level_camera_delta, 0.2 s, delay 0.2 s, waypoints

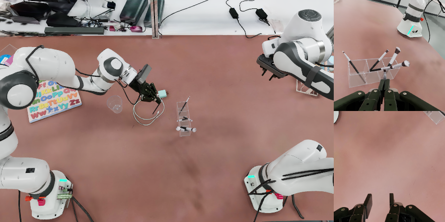R 474 876 598, 0 100 0, -75 0 66, 35. L -30 1032 543, 74 53 -43, -30 -32 -90, 5. Camera 1220, 1 90 43, 100 -1 0

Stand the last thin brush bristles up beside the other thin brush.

R500501500501500500501 L557472530505505466495
